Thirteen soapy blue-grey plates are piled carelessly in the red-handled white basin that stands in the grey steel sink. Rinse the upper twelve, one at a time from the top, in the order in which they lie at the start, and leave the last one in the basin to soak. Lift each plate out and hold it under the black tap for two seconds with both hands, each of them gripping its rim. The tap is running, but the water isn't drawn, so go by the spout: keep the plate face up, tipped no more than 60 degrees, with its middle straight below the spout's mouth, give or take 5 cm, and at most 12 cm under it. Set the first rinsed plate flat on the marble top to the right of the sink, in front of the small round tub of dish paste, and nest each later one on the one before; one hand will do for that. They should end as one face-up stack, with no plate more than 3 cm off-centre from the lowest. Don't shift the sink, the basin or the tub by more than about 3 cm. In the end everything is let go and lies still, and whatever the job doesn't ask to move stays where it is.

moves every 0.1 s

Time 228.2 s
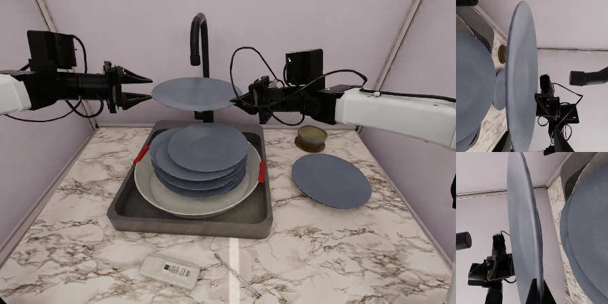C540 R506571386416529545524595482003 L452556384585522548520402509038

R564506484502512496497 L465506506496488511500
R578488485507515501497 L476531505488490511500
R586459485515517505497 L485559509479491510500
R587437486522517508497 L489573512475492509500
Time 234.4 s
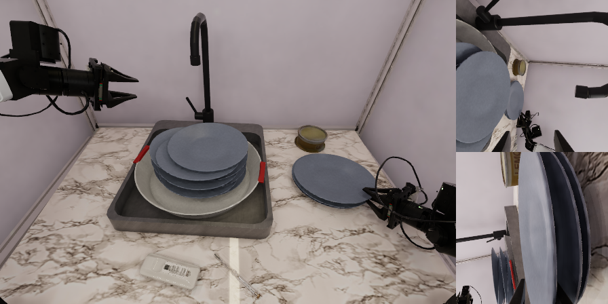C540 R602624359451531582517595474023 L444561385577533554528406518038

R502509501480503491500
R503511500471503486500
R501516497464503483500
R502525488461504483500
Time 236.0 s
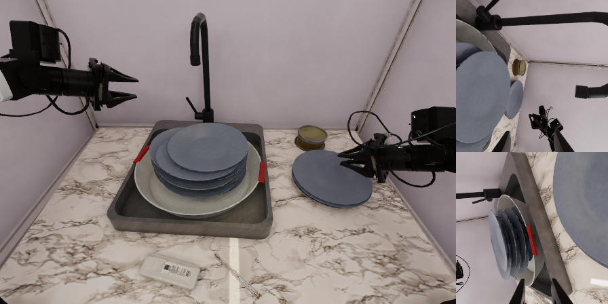C540 R574598366432550554540587471023 L444561385577533554528406518038

R421510535498482509500
R421508537499482508500
R420510536499481508500
R425514533498483507500
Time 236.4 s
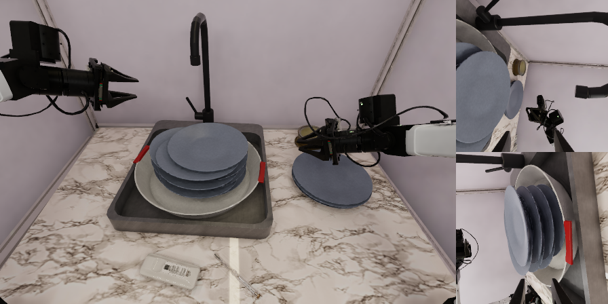C540 R548595378416539539536592486023 L444561385577533554528406518038

R429519530497486505500
R441525522494491502500
R451528517493495500500
R465530512492499498500
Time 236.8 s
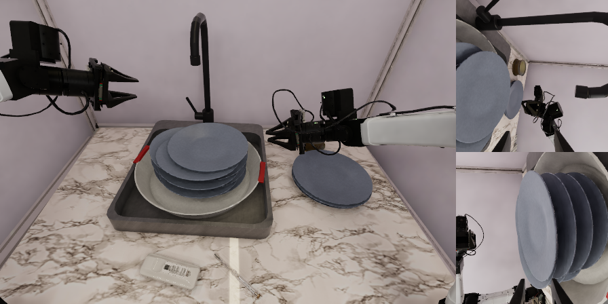C540 R529594385409532528532595495023 L444561385577533554528406518038

R475532510491502497500
R484533508490503496500
R489533507490504495500
R494533506491505495500
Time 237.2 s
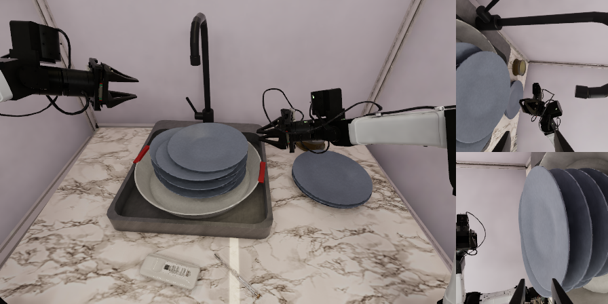C540 R524594386408530526530595496023 L444561385577533554528406518038

R497533505491505494500
R498533504491505494500
R499535504490505493500
R499535504490505493500
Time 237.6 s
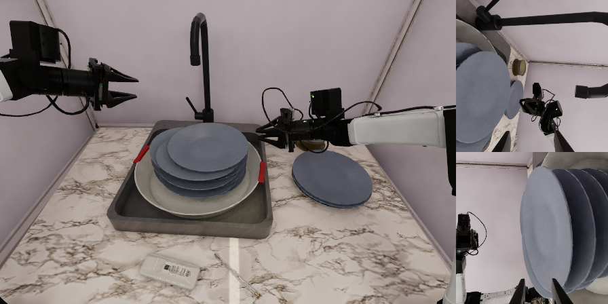C540 R523594386408529526529596496023 L444561385577533554528406518038

R499535504490505493500
R500533503491505494500
R501525501492504495500
R503513501495503497500
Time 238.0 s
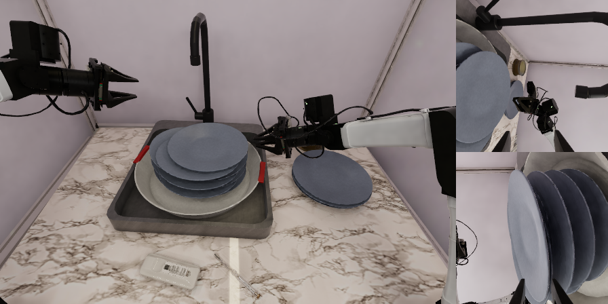C540 R523601387411535527534594489023 L444561385577533554528406518038

R502505500498502498500
hold
hold
R500498498
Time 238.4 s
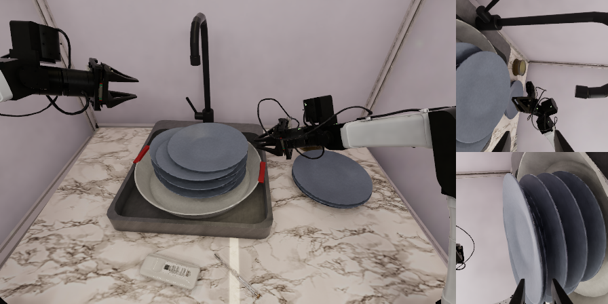C540 R523603387412537528535593486024 L444561385577533554528406518038

R500498498
R500498498
R500498498
R500498498
R500498498
R500498498
R500498498
R499499498
R497501498500499501500
R494502499500498501500
R491503499500497501500
R487504499500497501500
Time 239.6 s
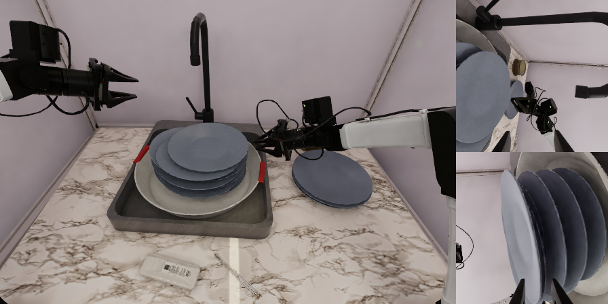C540 R522603386412538527535593486024 L444561385577533554528406518038

R484506499500496501500
R482507499500496501500
R481508501500495501500
R481504503501496501500
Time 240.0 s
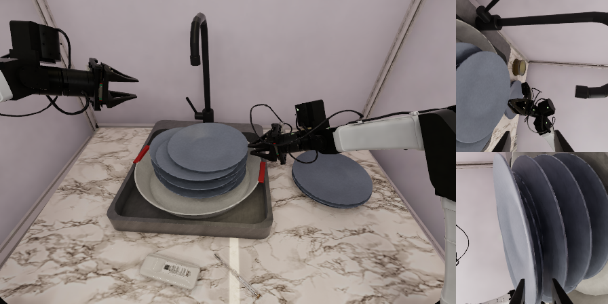C540 R518606384411539523536592486024 L444561385577533554528406518038

R482500504502496501500
R485498504502497501500
R488499504501497501500
R492501505
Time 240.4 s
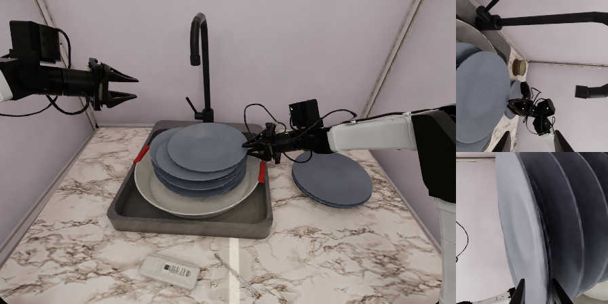C540 R514605383410538521536593488024 L444561385577533554528406518038

R495502506
R497503505
R497502505
R497502505
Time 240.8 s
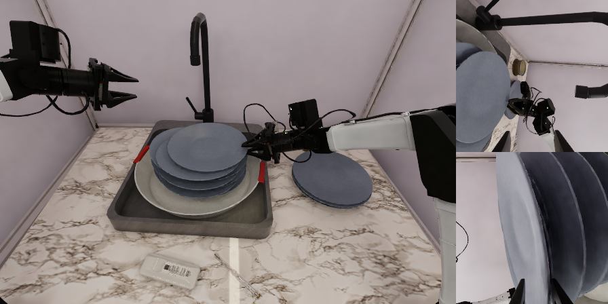C540 R514605384410538521536593489024 L444561385577533554528406518038

R497502504
R498503503
R499503501
hold
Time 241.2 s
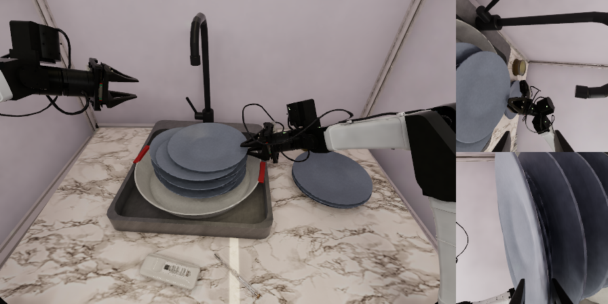C540 R513606385410538520536593488024 L444561385577533554528406518038

hold
hold
hold
hold
R500500500501500500476
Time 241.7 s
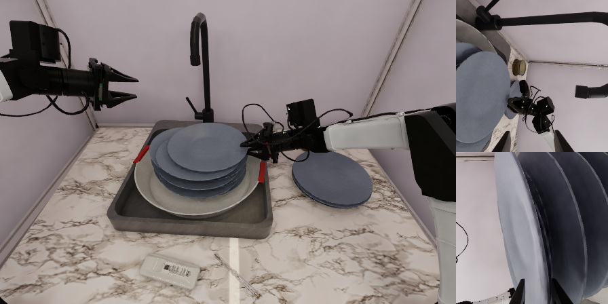C540 R513606385410538520536593488018 L444561385577533554528406518038

R500500500501500500476
R500500500501500500487
R502504500
R502505500498502499500
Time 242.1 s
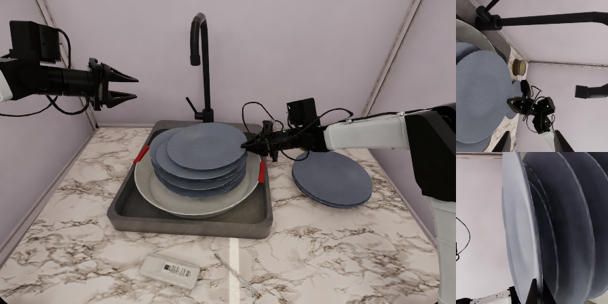C540 R513605385409536520535593491003 L444561385577533554528406518038

R502505500498502499500
R502501500
R502497500499502500497
R501484500500502502497
R501470500501503504497
R495451501502508506497
R490432502504512508497
R482416504505519509497
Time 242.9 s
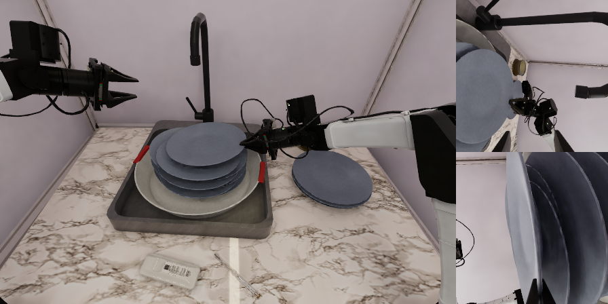C540 R511602385410537524534593485003 L444561385577533554528406518038

R477404508508523510498
R478396509511522511498
R482388511515519513498
R490388513517513514498
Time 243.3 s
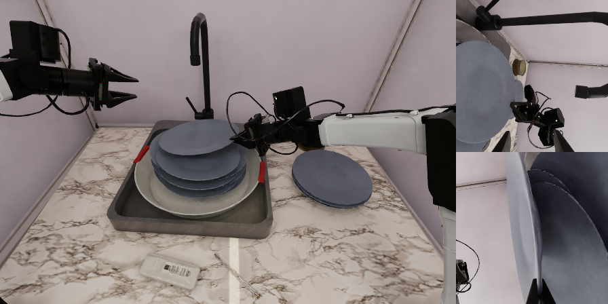C540 R504596384418543537535590473003 L444561385577533554528406518038

R497389513519509514498
R501395510519505514498
R500402506519503514498
R500408503519501514498
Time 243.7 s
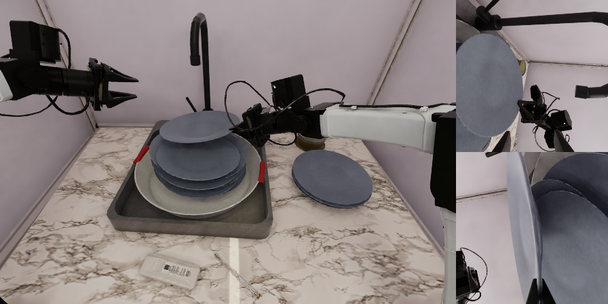C540 R504590386420544542534589471003 L444561385577533554528406518038

R499411502520500515498
R498411502520500515498
R498409503521500516498
R498409503522500515498
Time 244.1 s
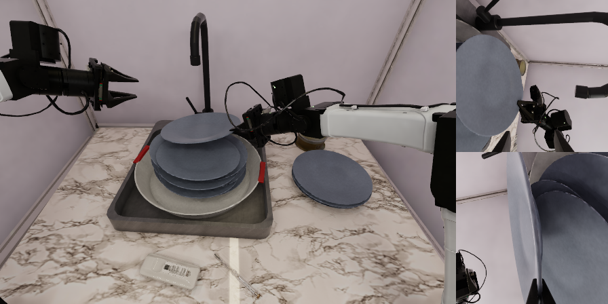C540 R505591386421545542534589469003 L444561385577533554528406518038

R497408503522499515498
R497411503522499515498
R497420503520499514498
R498440502516499511498
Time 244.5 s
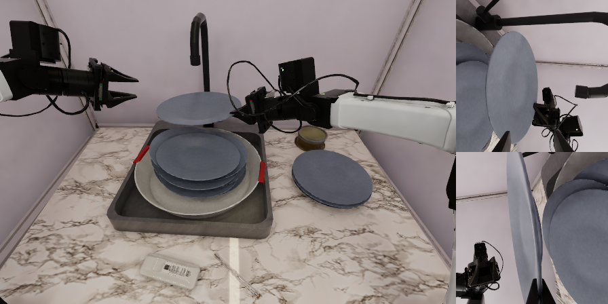C540 R505574386418534546527594479003 L444561385577533554528406518038

R497465503511499508498
R496489505506499505498
R496505505502499502498
R497511504
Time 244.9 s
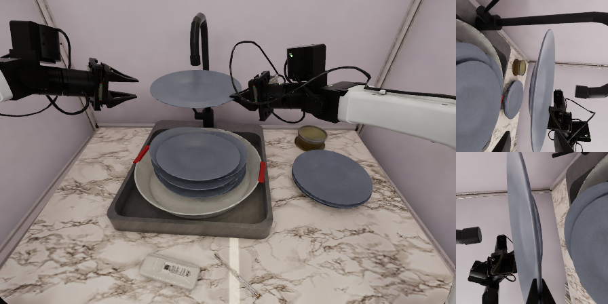C540 R504564386416525548521597488003 L444561385577533554528406518038

R497513504
R498515504
R499517504
R499518503497500498498
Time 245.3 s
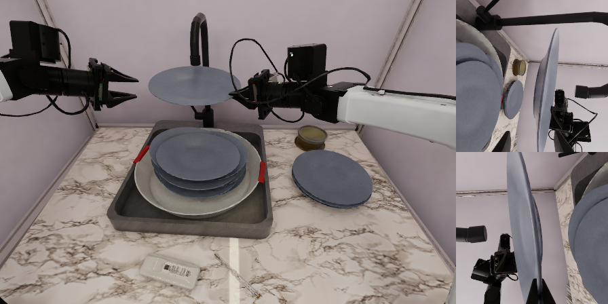C540 R504564387415522548520597490003 L444561385577533554528406518038

R499517502497500498498
R500514500497500498498
R500508500
hold
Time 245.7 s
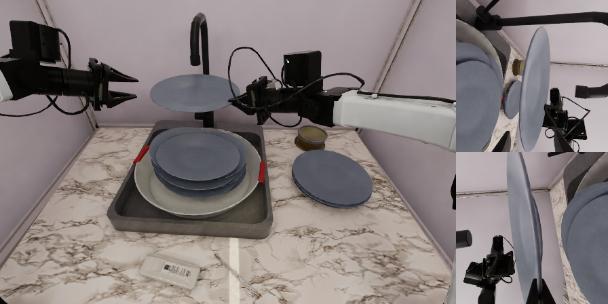C540 R503568387415525547522597487003 L444561385577533554528406518038

R501498499
R501498499
R501498499
R501498499
R500498499
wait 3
R501498500
R501498500 L501501500
R501498500 L503502500500501500500
R500498499 L507505500499502500500
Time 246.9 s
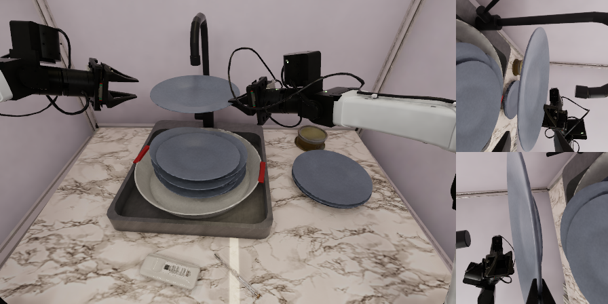C540 R503568387416526547522597487003 L444561385577533554528406518038

R500497499 L509507501
R500497500 L515511502498504500500
R501497500 L521515502497505500500
R500497500 L525517503496506501500
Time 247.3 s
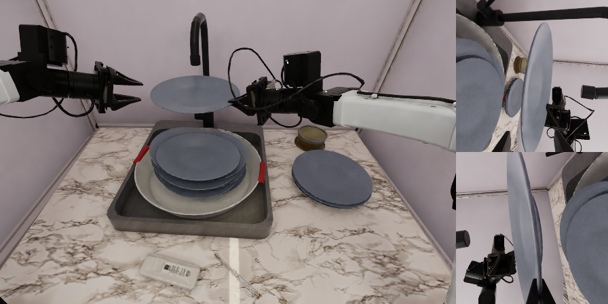C540 R503569387416526547522597486003 L447564386578535552529406520038

R500497500 L525515503497506501500
R500497500 L522509502498505500500
R500497500 L518507501499505500500
R500497500 L514504500500504500500
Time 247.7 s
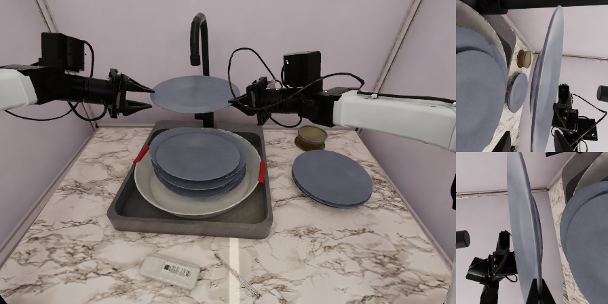C540 R503569387416526547522597486003 L452568386580537547530407522038

R500497500 L512502501500503500500
R500497500 L510500500
R500497500 L508498500
R500497500 L506498500
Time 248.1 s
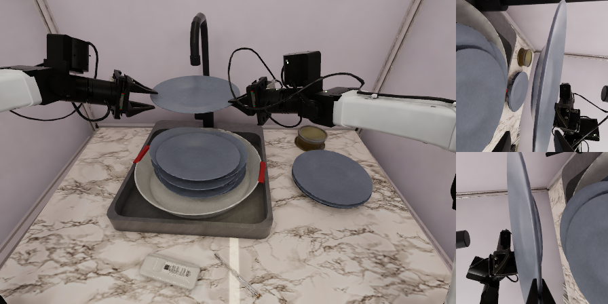C540 R503569387416526547522597486003 L454569386581538546530407522038

R500497500 L505499500
R500497500 L505499500
R500497500 L505499500
R501497500 L505499500
R500497500 L504499500
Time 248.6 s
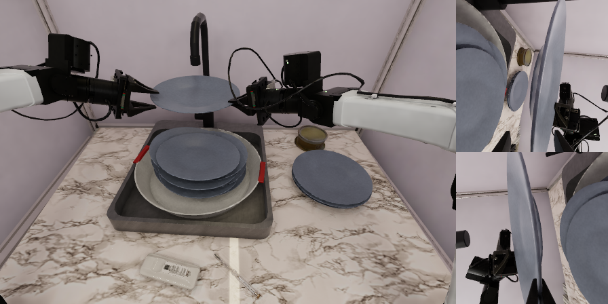C540 R503569387416526547522597486003 L455569386581537545531407522038

R500497500
R500497500
R500497500
R500497500
R500498500
R500498500 L500499500501500499462
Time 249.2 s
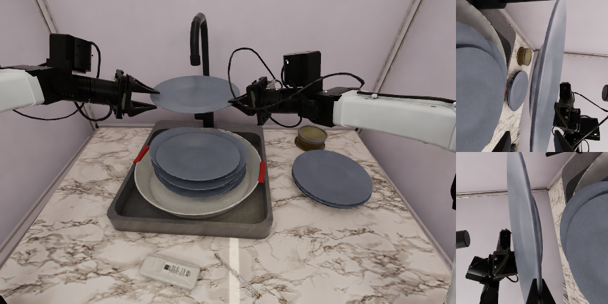C540 R503569387416526547522597486003 L455569386581537545531407522030

R500498500 L500499500502500497462
R500498500 L500499500503500496478
L499502499502500494500
L499505497501500495500
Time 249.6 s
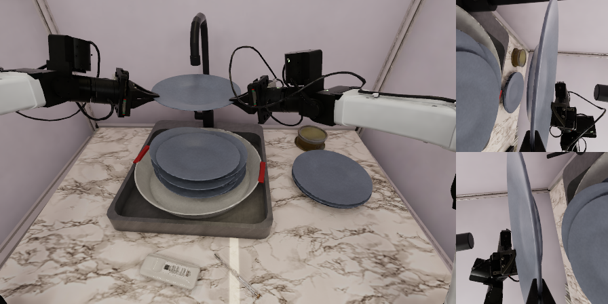C540 R504568388416526548521597485003 L456567388583532546527405517003

L498505496500500495500
L497503495
R499499498 L497502495
R498499498 L496500494
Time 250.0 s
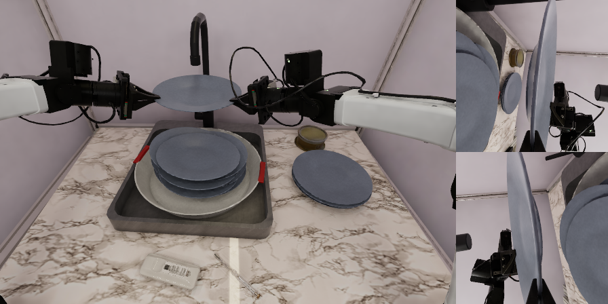C540 R504568388416526548522596486003 L456568388583530546525405516003

R498499498 L496500494
R498499498 L497500494
R498498498 L498499494
R499498499 L499499495
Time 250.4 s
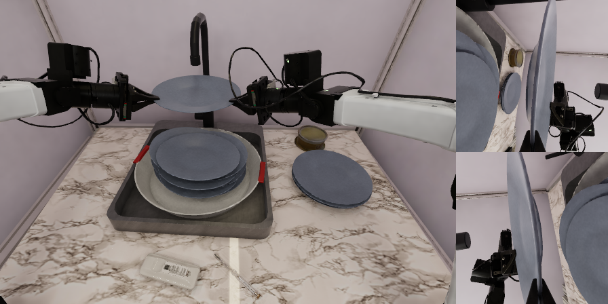C540 R504568387416526548523596486003 L455569387583529547525404516003

L499499496
L500499497
L501499497
L501499497
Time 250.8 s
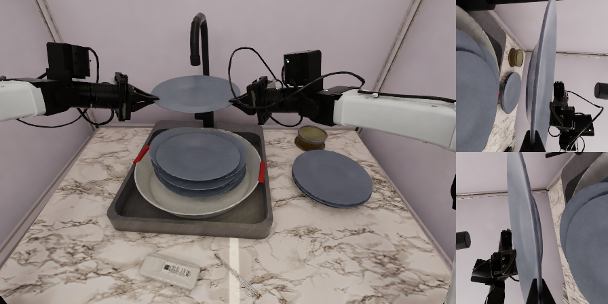C540 R504568387416526547522596486003 L455568387583529547524404516003

L501500498
hold
hold
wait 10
L500500500500500500522
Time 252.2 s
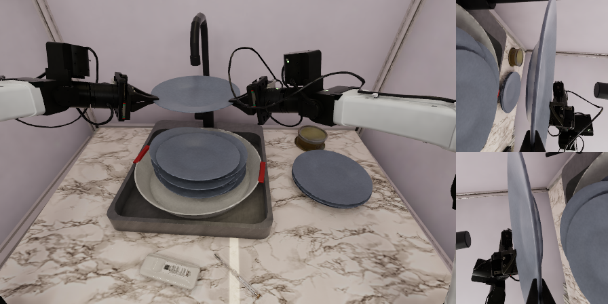C540 R504568387416526547522597486003 L455568387584529546524404517004

L500500499500500500522
L496498500501499501518
R501504500 L489496503503496504500
R507506497498502498498 L475489502505493506500
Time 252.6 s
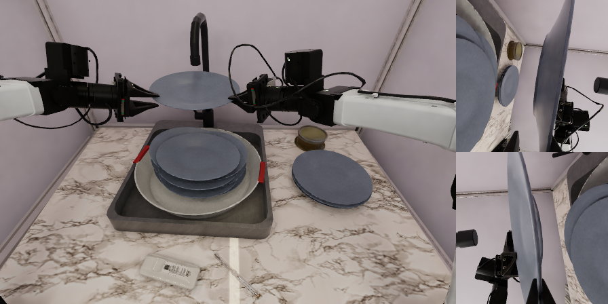C540 R503567387415523547520597489003 L456568384586529543522405521023

R513507495498503498498 L463483500506491507500
R528508490498505498498 L462491486506483509500
R540506488498507498498 L468502472505477510500
R561504485499510499498 L491524461503475510500
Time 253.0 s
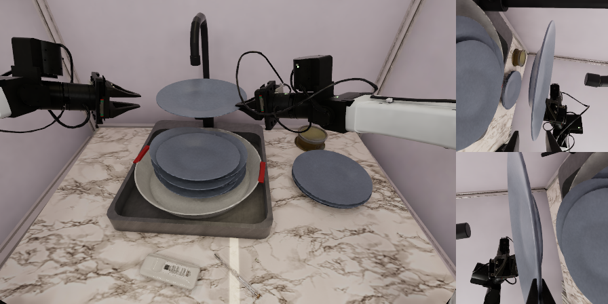C540 R510569382417526549522596485003 L446566376579533552523406525023

R574502485500513499498 L508535464501473509500
R583503482500514499498 L517542473502472508500
R584505480500514499498 L517546479501469507500
R582509479500513499498 L511544483502467506500
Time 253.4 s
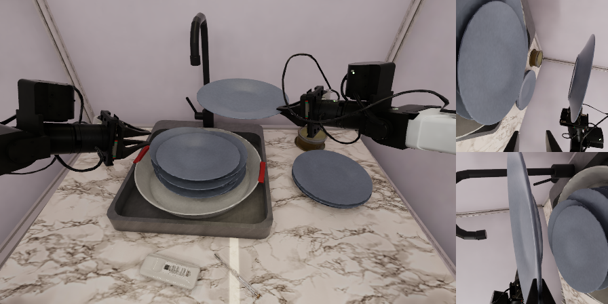C540 R537568376425525561519597483003 L456581357569542559526410535023

R580514477499512498498 L508538484504466505500
R578518476497510497498 L501533494506469504500
R577520475496509497498 L495532503507472503500
R577525474494509497498 L488525515508477502500
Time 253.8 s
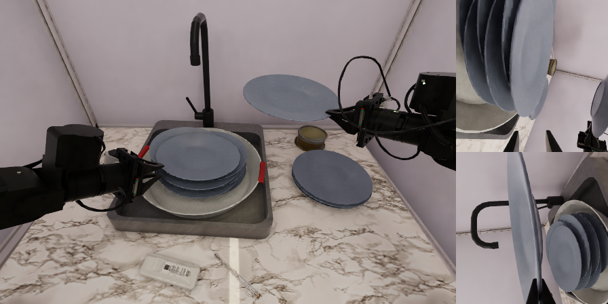C540 R565565369436521574516598486003 L462595347556547568523412542023

R576532472491508497498 L487520519509482502500
R573546473489507497498 L489512519509486502500
R569557473487506498498 L492507516508490502500
R557577477485504500498 L494501514508492502500
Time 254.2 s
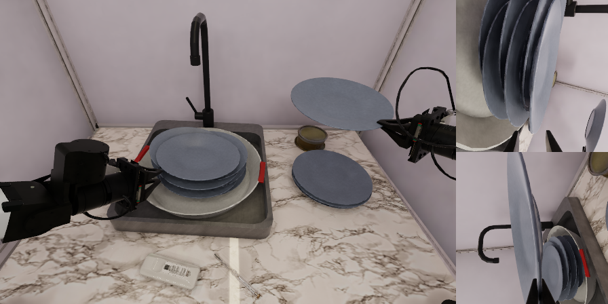C540 R592569361450520584517598486003 L460600349551546573519411542023

R547590480485502501498 L494499513507492503500
R526602487486499502498 L494501512506493504500
R511604494489497502498 L493503512505493504500
R500598500491495502498 L494503511505493505500
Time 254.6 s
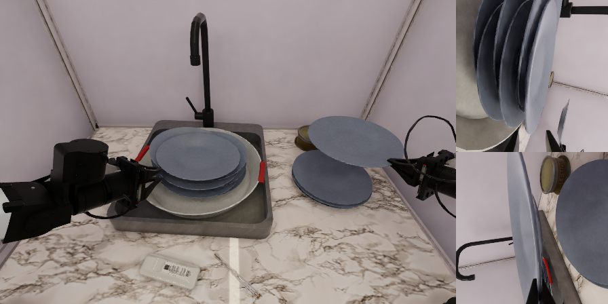C540 R604596357457530585516595474003 L460599350551544574518410541023

R498589502494496502498 L494503511505493505500
R498569502497496501498 L493503509505494504500
R498555502500496500498 L493500507505495503500
R497540501501496500498 L494498505504496503500
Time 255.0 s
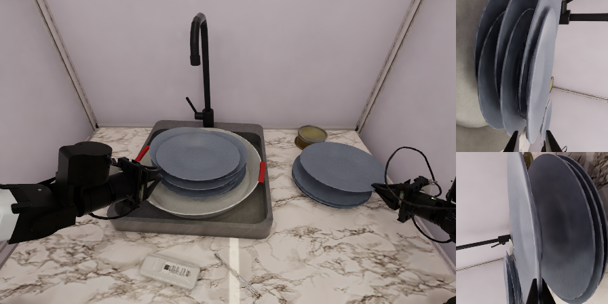C540 R604617358456533584516594471003 L459601351547543577518410539023

R496533499500497501498 L496498504502498502500
R495528496498497502498 L498499502
R494526494496497503498
R493524493494497504498
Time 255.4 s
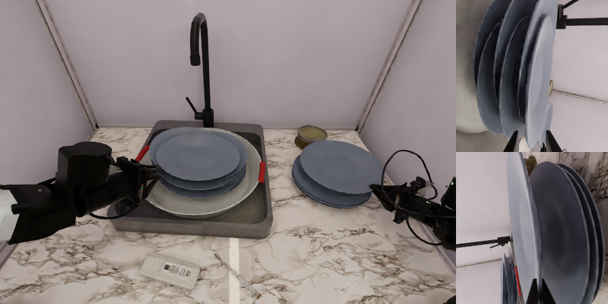C540 R605619360457528586519596478003 L458600352545542579519409538023

R492525491492497505498
R492526490491497505498
R492527489489497506498
R492529489488497506498
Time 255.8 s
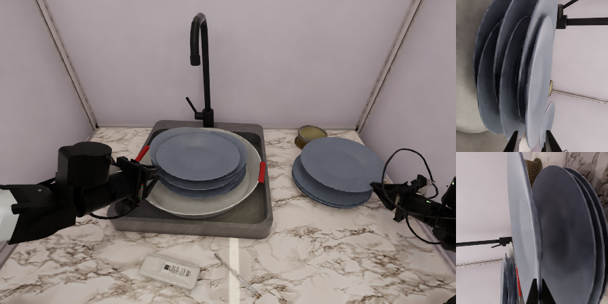C540 R605618361457526586520596480003 L458600352545542579519409538023

R491529488488497506498
R491528489489497506498
R492522490490497505498
R495513493494498504498
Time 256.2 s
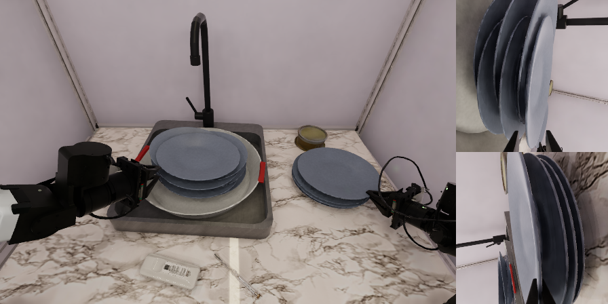C540 R604624358455532583516595472003 L458600352545542579519409538023

R497504496497498502498
R498500499
hold
hold
